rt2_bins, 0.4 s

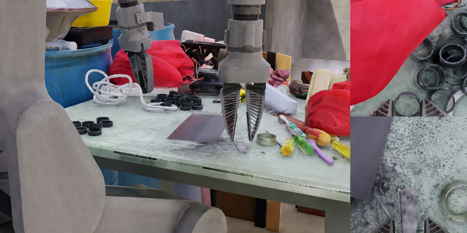R 466 -125 30, 1 0 -100, 63 -78 1, 32. L 672 313 47, 20 -6 -98, -26 -97 1, 29. Camera -431 -622 329, 78 58 -25, 60 -80 1

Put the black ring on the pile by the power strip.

0 128 128 124 128 128 128 187 130 127 120 128 128 128 206
